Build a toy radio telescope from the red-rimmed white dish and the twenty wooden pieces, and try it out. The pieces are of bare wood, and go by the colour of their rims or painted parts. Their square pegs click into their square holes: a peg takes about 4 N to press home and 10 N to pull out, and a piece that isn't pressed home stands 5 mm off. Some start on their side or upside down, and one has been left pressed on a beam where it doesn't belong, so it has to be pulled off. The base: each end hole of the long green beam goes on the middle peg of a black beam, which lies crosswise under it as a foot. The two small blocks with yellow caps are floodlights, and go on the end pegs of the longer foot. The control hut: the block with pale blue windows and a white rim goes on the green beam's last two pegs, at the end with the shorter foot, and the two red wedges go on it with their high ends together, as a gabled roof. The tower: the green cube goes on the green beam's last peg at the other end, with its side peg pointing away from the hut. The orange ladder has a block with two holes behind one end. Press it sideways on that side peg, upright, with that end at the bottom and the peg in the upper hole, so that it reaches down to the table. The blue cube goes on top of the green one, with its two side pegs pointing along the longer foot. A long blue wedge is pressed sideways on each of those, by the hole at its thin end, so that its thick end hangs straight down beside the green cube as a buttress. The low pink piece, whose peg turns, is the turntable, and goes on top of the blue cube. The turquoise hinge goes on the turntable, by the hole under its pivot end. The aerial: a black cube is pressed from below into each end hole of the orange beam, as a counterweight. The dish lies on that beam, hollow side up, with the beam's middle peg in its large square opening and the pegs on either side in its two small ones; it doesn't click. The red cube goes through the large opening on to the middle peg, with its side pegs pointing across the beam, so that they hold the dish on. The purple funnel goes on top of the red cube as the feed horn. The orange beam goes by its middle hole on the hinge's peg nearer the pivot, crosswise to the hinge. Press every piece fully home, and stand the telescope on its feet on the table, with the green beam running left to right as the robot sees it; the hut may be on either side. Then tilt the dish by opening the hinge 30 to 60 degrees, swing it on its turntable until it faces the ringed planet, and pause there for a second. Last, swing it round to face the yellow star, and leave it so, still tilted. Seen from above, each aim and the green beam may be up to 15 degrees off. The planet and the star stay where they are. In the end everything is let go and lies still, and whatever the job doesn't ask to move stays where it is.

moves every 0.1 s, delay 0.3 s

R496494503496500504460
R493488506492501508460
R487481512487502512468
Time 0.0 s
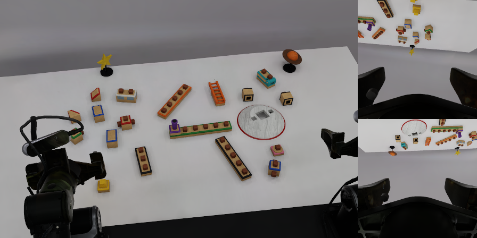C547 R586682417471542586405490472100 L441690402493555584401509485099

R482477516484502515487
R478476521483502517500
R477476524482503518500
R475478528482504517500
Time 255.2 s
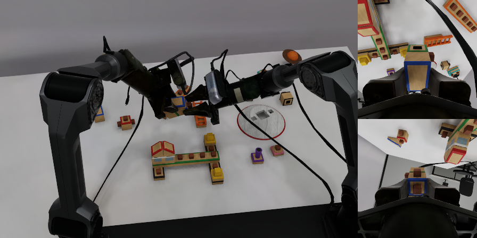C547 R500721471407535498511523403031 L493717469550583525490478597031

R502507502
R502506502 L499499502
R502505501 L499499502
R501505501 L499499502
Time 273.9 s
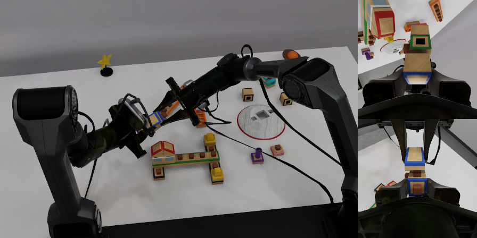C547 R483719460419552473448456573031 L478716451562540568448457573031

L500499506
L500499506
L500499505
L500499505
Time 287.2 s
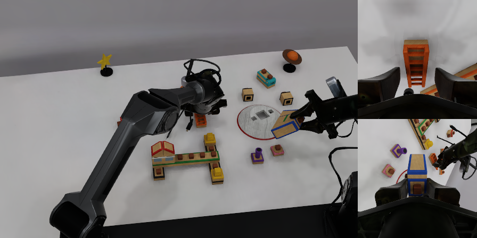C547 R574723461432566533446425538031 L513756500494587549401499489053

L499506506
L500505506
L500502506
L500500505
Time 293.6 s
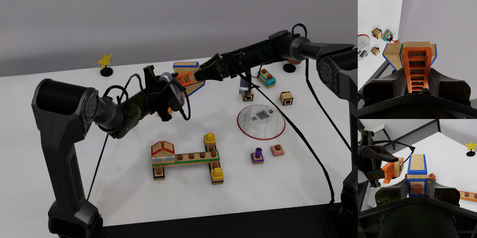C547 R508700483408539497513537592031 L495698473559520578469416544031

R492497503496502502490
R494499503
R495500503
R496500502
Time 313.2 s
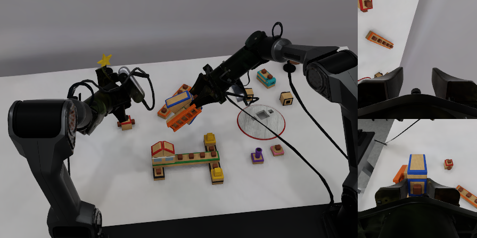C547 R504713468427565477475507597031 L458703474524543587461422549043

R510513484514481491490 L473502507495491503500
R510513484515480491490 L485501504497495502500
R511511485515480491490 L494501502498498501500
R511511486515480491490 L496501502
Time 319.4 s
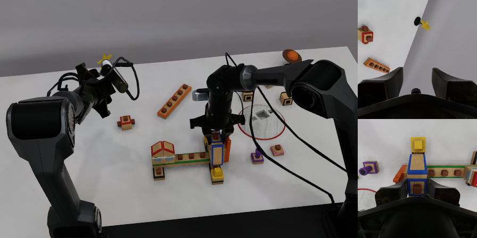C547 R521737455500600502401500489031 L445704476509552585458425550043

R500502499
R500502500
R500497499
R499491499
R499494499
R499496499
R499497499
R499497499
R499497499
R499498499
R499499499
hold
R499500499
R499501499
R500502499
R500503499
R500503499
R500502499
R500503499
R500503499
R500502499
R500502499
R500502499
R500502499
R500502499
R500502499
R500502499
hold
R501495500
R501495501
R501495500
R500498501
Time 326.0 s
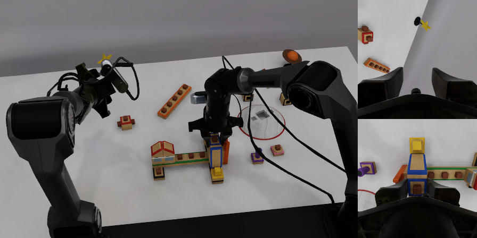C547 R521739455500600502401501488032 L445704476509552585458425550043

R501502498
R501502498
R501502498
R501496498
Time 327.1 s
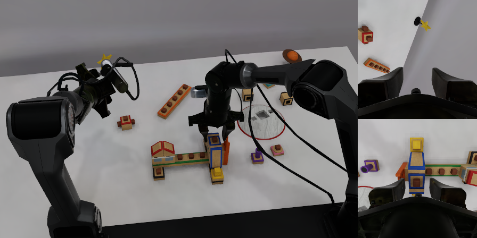C547 R521731455499600503401499488044 L445704476509552585458425550043

R541507508503497499500
R543512510504497499500
R542514512506496500500
R541516513506496501500
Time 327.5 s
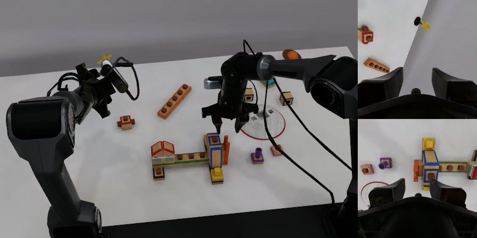C547 R532727456499600504401499488044 L445704476509552585458425550043

R539516512506496501500
R539518512506496501500
R539519511506496500500
R538520511506496500500
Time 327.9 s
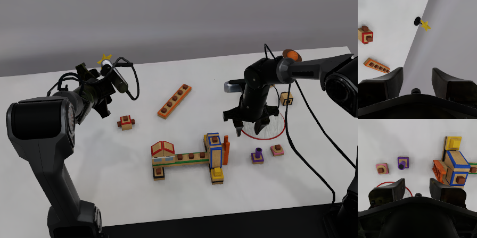C547 R546732458498600508401499485044 L445704476509552585458425550043

R536522511505496500500
R531522510505496501500
R526521509504497501500
R522520506503498500500
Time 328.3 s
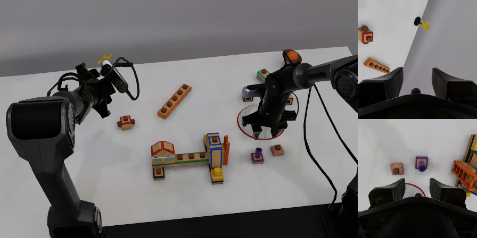C547 R558738461497599513401499483044 L445704476509552585458425550043

R515516503
R510516502
R507516501
R507516501
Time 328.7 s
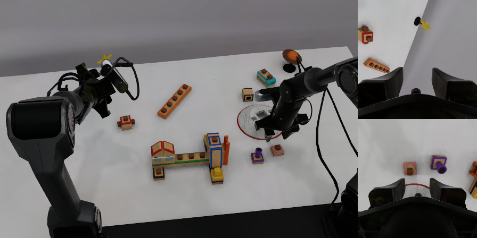C547 R565743463496598517402500480044 L445704476509552585458425550043

R506515500
R506514500500499500500
R506514500
R506514500
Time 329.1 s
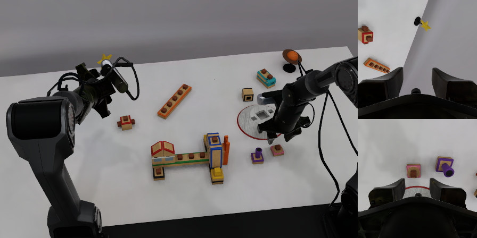C547 R567747464496598517402500480044 L445704476509552585458425550043

R505513500
R504510499
R503507499
R503506499
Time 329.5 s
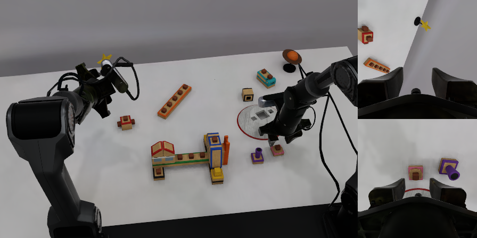C547 R568749464496598518402500479044 L445704476509552585458425550043

R503506498
R503506498
R502504498
R501503499
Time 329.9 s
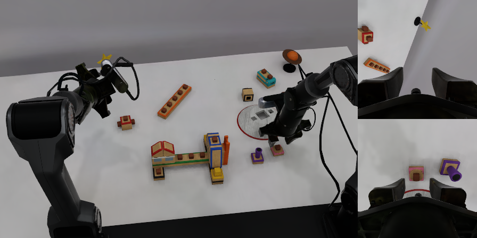C547 R568750465496598518402500479044 L445704476509552585458425550043

hold
hold
hold
hold
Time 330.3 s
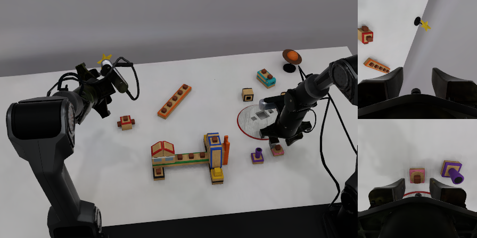C547 R569751464496598517402500479044 L445704476509552585458425550043

R500506500500500500510
R500510501500500500510
R499512501500500500506
R499508501
R499507501
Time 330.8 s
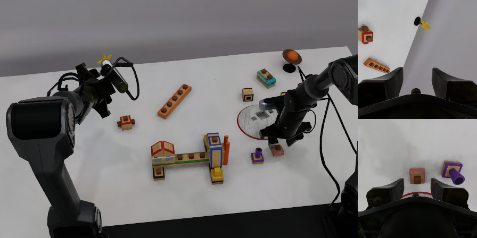C547 R569753464496598517402500479053 L445704476509552585458425550043

R499507501
R499508501
R499507501
R500507501
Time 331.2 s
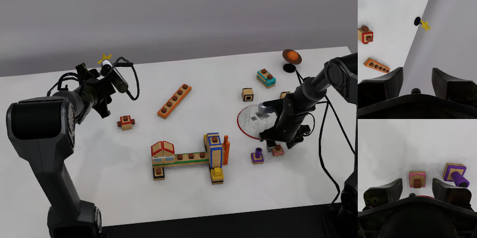C547 R569756464496598517402500479053 L445704476509552585458425550043

R499506501
R499504501
hold
hold
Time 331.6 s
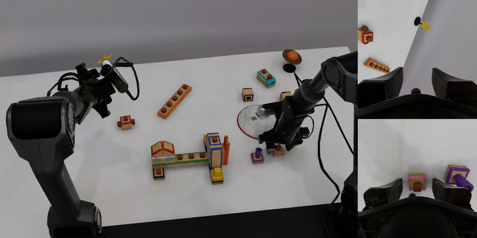C547 R569758465496598517402500479053 L445704476509552585458425550043

hold
hold
R499500500500499500460
R500500500500499500460
R500500500500500500460
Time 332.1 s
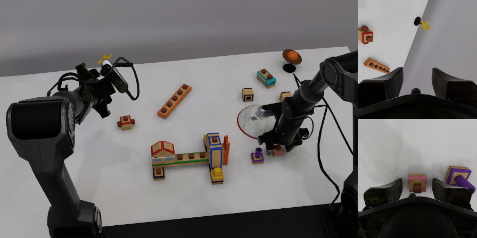C547 R569759465496598517402500479053 L445704476509552585458425550043

R500500500500500500471
R500500500500500500471
R500500500500500500471
R500486500
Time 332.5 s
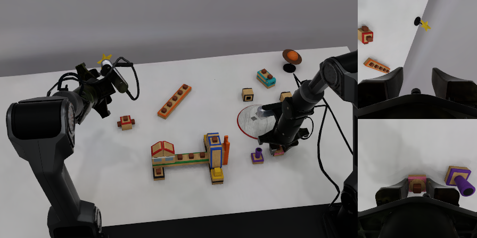C547 R569759465496598517402500479030 L445704476509552585458425550043

R500472500
R486458497
R473451494500502500490
R463457493
R461466492500502500490
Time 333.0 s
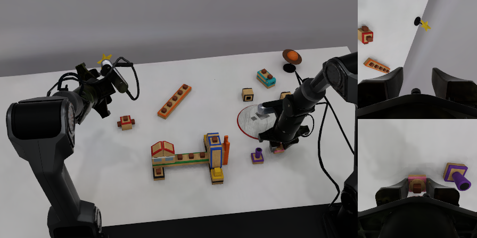C547 R568753465495598518402499479030 L445704476509552585458425550043

R462472493500503499490
R463474492500503499490
R463474492
R463474493501502499490
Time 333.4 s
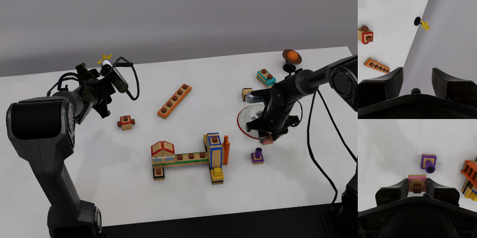C547 R555742462495598517402499481030 L445704476509552585458425550043

R463473493501503499490
R463473493501503499490
R464475492500503499490
R465477492
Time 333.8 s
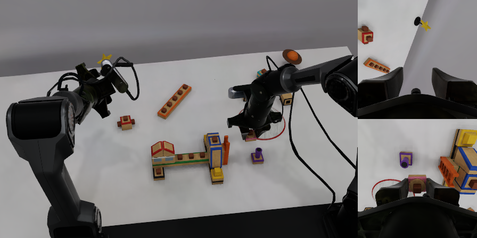C547 R542735460496598517401499484030 L445704476509552585458425550043

R469481492499502498490
R474484493500502498490
R480486494500502498490
R487490496
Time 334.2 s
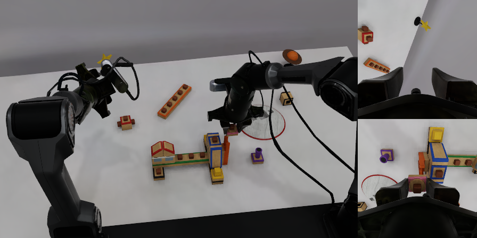C547 R529728457495598518401498486030 L445704476509552585458425550043

R493498498
R496505499
R498508500
R498507500
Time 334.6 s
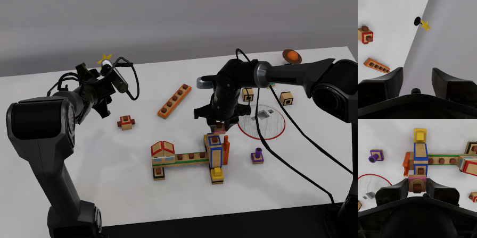C547 R522725455495598518401497487030 L445704476509552585458425550043

R498506501
R497506502
R497506502
R498506501
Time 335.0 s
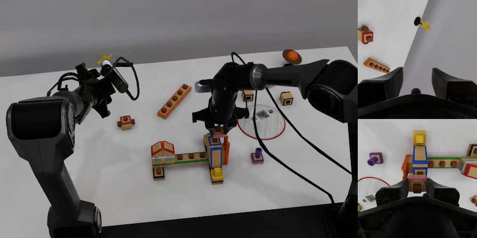C547 R522728455497599516401499488030 L445704476509552585458425550043

R499503500
hold
hold
hold
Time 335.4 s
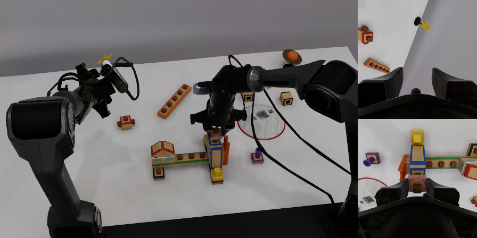C547 R521730455497599517401499488030 L445704476509552585458425550043

hold
R501503500
R500506498
R500505498
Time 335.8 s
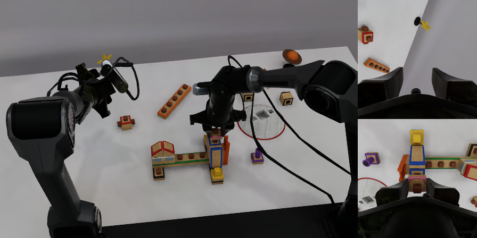C547 R521730455497598517401499488030 L445704476509552585458425550043

R499504499
R500502500
R500502500
R500502500
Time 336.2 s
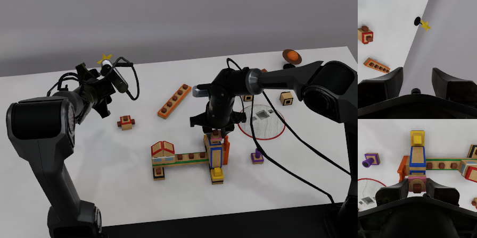C547 R521731455498598518401500488030 L445704476509552585458425550043

R501503500
R501503499
R501503499
R501503499
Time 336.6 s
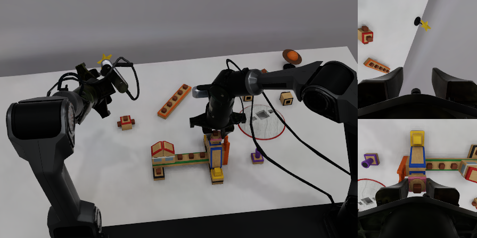C547 R521732455497598518401500488030 L445704476509552585458425550043

R501502499
R501501499
R501501499
R501501499
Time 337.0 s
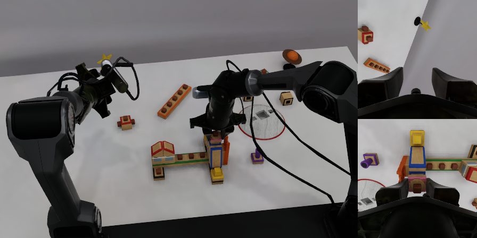C547 R521733455497598518401499488030 L445704476509552585458425550043

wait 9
R500503500
R499505501
R504516497497501497490
R508525493495501495490
R511529491494500494490
R514530489494498492490
R514529489494502493490
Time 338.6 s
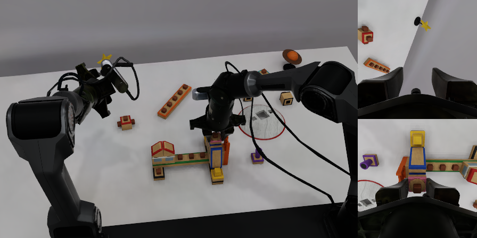C547 R521735455498598517401500488030 L445704476509552585458425550043

R513528489494506493490
R508519493496503496490
R504509497498500498490
R501502499499498500490
R499495501501499501490
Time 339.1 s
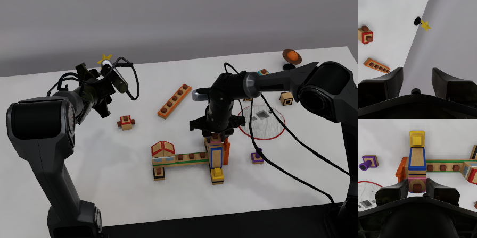C547 R521735455498598518401500490031 L445704476509552585458425550043

R499496501
R499497501
R499497501
R499497501
R499497501
R499497501
R499497501
R499497501
R499497501
R499497501
R500498501
R499498501
R500498500
R500498500
hold
